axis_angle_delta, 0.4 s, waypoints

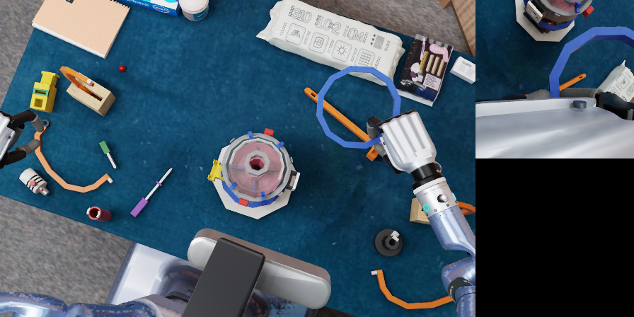R 511 -201 292, -2 44 -90, 67 67 31, 10, tips -22 90 130, -27 119 129, -29 84 76, -47 87 73, -63 88 64. L 287 420 310, 33 -65 -69, 91 3 41, 16, tips 32 89 131, 37 125 129, 36 85 76, 53 87 71, 71 91 66. Camera 214 -22 1363, 16 6 -99, 35 -94 0

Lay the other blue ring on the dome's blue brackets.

right position: -9.7 11.2 -2.6; rotation: -0.15 0.34 0.93 27.4; gripper: 0.0; thumb: 0.0 0.0 0.0; index: 0.0 0.0 0.0
left position: 0.0 0.0 0.0; rotation: -0.01 -0.11 0.99 0.1; gripper: 2.0; thumb: 0.0 0.1 0.0; index: 0.0 -0.1 0.0
